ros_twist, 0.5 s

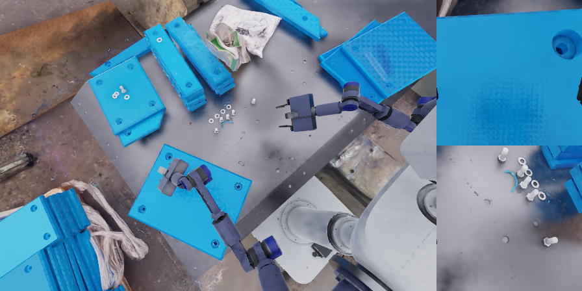R 411 -168 258, 57 43 -70, 80 -50 34, 82. L 578 385 200, 49 17 -86, 34 -94 1, 79. Camera 326 287 1196, 18 -16 -97, -67 -74 -1

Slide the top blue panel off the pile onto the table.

right_twist: {linear: {x: -0.027, y: 0.268, z: -0.063}, angular: {x: -0.30, y: 0.36, z: 0.77}}
right_gripper: {position: 0.077}
left_twist: {linear: {x: 0.079, y: -0.013, z: -0.056}, angular: {x: -0.06, y: 0.24, z: 0.13}}
left_gripper: {position: 0.078}
